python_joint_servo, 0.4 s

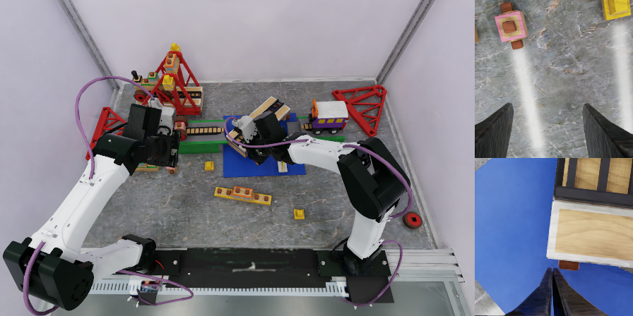R joints 36 108 65 -5 -11 -10, 348 -9 51, 40 56 -73, 79 -61 -3, 0. L joints -17 67 62 -50 -4 -5, 269 233 182, 57 -10 -82, -18 -98 -1, 47. Camera -110 4 850, 49 3 -87, 1 -100 -3
right.servo_j([0.637, 1.882, 1.131, -0.089, -0.198, -0.181])
right.gripper.move(0.000)
left.servo_j([-0.290, 1.168, 1.087, -0.873, -0.067, -0.090])
left.gripper.move(0.047)

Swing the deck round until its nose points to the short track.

right.servo_j([0.696, 1.989, 1.344, -0.155, -0.120, -0.116])
left.gripper.move(0.048)
